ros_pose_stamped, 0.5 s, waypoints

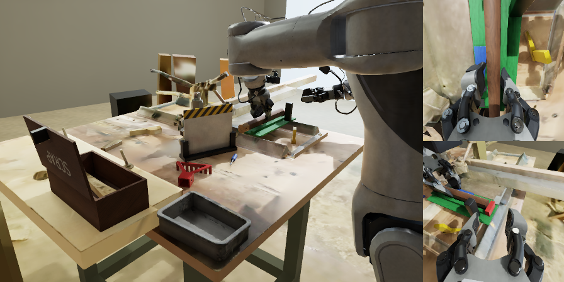R 414 -338 132, 88 41 -25, 42 -91 0, 51. L 470 -155 86, 2 -45 -89, -100 -5 0, 25. Camera -155 789 427, 64 -67 -37, -73 -69 0
right_pose: {position: {x: 0.4144, y: -0.3384, z: 0.1319}, orientation: {x: -0.773, y: -0.171, z: -0.596, w: 0.134}}
right_gripper: {position: 0.0510}
left_pose: {position: {x: 0.4705, y: -0.1549, z: 0.0860}, orientation: {x: 0.703, y: -0.672, z: 0.170, w: 0.160}}
left_gripper: {position: 0.0247}

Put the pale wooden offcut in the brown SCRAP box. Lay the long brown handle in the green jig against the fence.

right_pose: {position: {x: 0.4145, y: -0.3381, z: 0.1322}, orientation: {x: -0.773, y: -0.170, z: -0.596, w: 0.134}}
right_gripper: {position: 0.0502}
left_pose: {position: {x: 0.4699, y: -0.1559, z: 0.0760}, orientation: {x: 0.703, y: -0.672, z: 0.170, w: 0.161}}
left_gripper: {position: 0.0000}
